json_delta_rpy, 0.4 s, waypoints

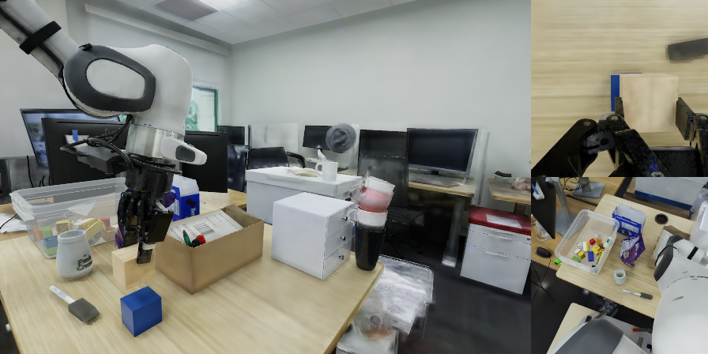R 358 -176 137, -21 5 -98, 8 100 3, 51. Camera 138 -597 360, 81 56 -19, 57 -82 3

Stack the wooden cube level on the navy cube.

{"arm": {"position": {"x": 3.6, "y": -10.6, "z": -4.7}, "rotation": {"roll": -1.4, "pitch": 0.3, "yaw": 0.1}, "grip": 0.12}}
